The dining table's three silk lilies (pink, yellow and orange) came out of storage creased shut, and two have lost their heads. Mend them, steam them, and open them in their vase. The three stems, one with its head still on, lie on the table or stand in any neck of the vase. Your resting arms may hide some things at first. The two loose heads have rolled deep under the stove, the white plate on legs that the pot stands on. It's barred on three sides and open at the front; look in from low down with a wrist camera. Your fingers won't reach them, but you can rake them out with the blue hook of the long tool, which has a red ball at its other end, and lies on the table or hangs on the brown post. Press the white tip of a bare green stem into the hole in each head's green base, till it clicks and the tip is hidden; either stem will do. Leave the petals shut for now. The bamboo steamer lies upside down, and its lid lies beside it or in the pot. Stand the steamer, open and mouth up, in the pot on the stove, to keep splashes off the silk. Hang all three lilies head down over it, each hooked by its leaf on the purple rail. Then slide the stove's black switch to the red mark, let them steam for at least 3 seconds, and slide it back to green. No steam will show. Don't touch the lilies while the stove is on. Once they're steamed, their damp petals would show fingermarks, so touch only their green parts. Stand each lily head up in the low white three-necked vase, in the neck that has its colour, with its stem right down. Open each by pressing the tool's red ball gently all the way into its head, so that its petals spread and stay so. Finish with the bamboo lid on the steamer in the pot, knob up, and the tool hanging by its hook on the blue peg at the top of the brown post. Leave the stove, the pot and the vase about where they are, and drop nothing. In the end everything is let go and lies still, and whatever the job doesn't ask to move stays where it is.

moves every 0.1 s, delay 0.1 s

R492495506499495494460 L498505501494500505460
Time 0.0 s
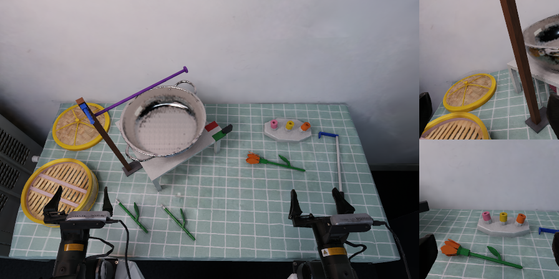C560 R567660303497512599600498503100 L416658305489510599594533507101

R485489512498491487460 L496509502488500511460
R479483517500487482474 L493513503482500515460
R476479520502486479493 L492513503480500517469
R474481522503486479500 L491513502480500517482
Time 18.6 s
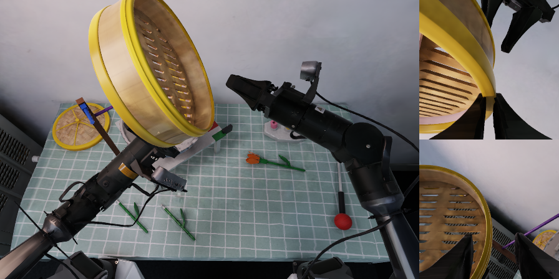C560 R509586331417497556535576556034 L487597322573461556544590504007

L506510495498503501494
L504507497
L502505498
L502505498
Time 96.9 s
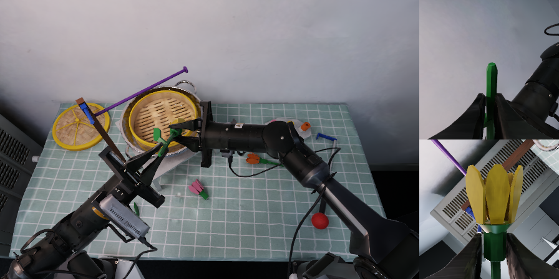C560 R477619324406525523501571430018 L478599304573461556568551447008

R498493493501497501490 L500503502
R498496496501497501490 L500502501
R498499499 L500502501
R498501501 L500503501
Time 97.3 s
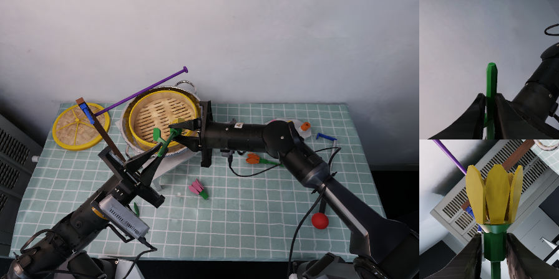C560 R477619324406525523502572430018 L478599304573460555568551447008

R499503503 L500503501
R499506504 L500502501
R499507506 L500502501
R499507505
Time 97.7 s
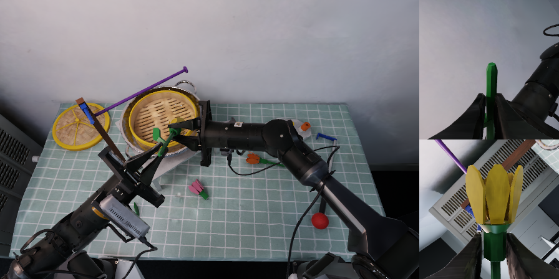C560 R476619324405524522502572431018 L478599304573461556568552448008

R499506504
R500505503
R500505503
R500504503
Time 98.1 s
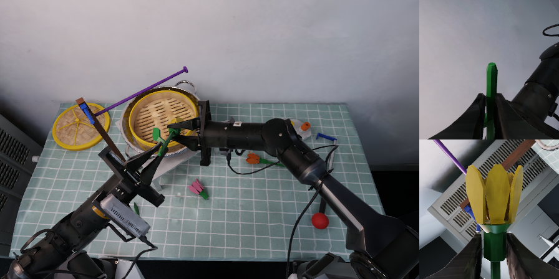C560 R476620324405524521503572431018 L478600304573462557568552448008

R500505503
R500504503
R500503503
R500503503
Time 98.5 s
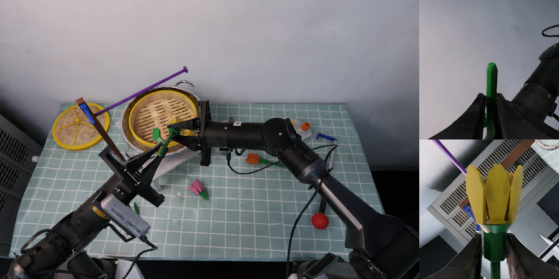C560 R476620324405523520503572431018 L478600304573462557568552448008

R500503502 L500498499
R501502502 L500498499
R501502502 L500498498
R501502502 L500498498
R501501502 L501498499
R501502502
R501501502
R501501501 L500498499
R500501501
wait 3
L500499500501500499520
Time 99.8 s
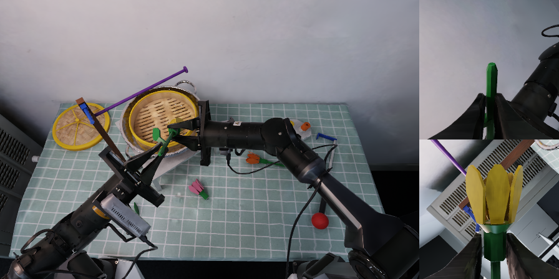C560 R476620325405523520503572431018 L478600305573462557568552448008

L500499500501500499520
L499499499500500499514
hold
hold
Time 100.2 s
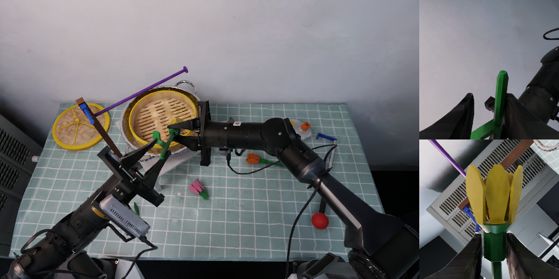C560 R476621325405524520503572431018 L478599304572460556568552449026

L501502501
L501502501
L500502501
hold
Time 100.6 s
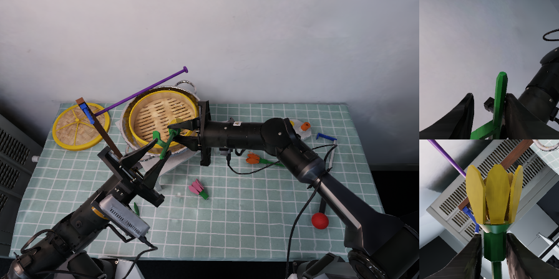C560 R476621325405524520503572430018 L478599304573460556568552448026

L489507492
L479513483
L480513483
L484519492499498505500
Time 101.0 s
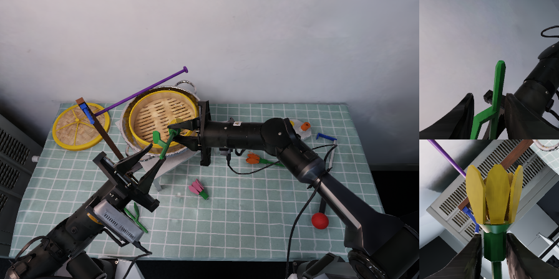C560 R476621325405524520503572430018 L474602302572461557568551448026

L485526501497495509500
R498503506494503500490 L491534513494492513500
R497506513488505501490 L499538520492491516500
R497505513488505501490 L501529518494493513500
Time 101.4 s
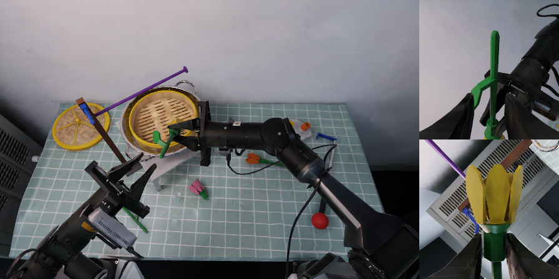C560 R476622325405524520503569428018 L470609302572470562567556450026

R496505516487507502490 L502532520493493515500
R496505520486508502490 L503536521492493516500
R497503517489507502490 L503531517494495514500
R497504518487508502490 L503532516495495516500
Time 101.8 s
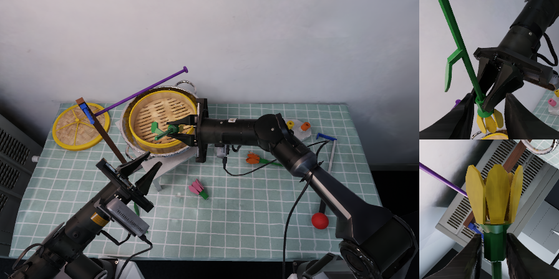C560 R474625329406527521497557418018 L470620308570486570561562451026

R497505520486508503490 L502535516493495516500
R498503517489507503490 L502529512495497514500
R498505518487508503490 L501531511494497515500
R498505521486509503490 L501535510493497517500
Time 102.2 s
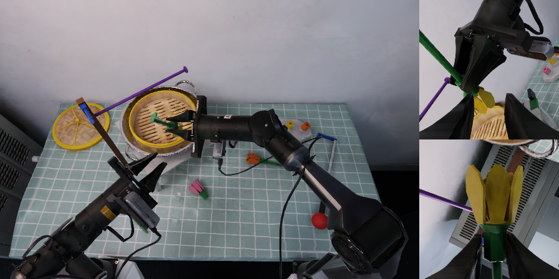C560 R473628334407528524491544411018 L471630313567503574553569450026

R499503518489508503490 L501528508495498514500
R499505519487508503490 L500530507495499517500
R498506521486509503490 L499533507493499518500
R498508524482511504490 L498539506492499521500
